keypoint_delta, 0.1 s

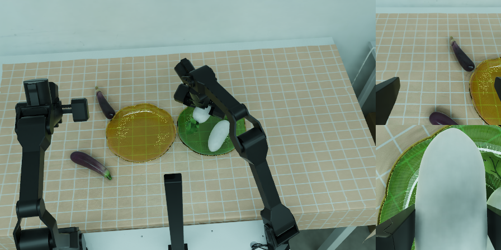R 54 1159 853, 14 95 27, 89 0 -45, 52. L -371 941 701, -7 65 75, 100 1 9, 86. Camera 1250, 0 83 56, 100 0 0

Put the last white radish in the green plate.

R500544499512501494488501506 L500500500
